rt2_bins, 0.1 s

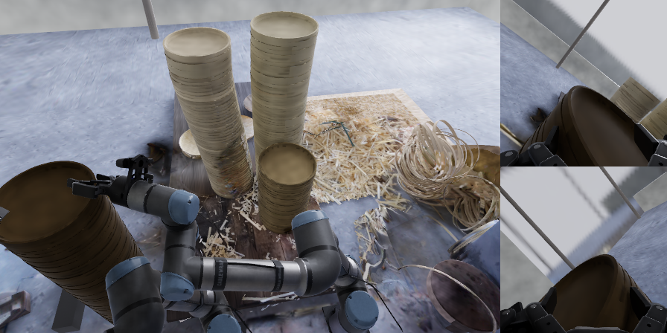R 299 558 743, 47 88 -5, 66 -38 -65, 88. L 211 731 743, 97 -19 -14, -6 -76 64, 88. Camera -244 202 1320, 67 -11 -74, -16 -99 0

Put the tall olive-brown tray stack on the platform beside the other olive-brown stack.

0 127 128 129 128 128 129 0 127 128 129 128 128 128 0
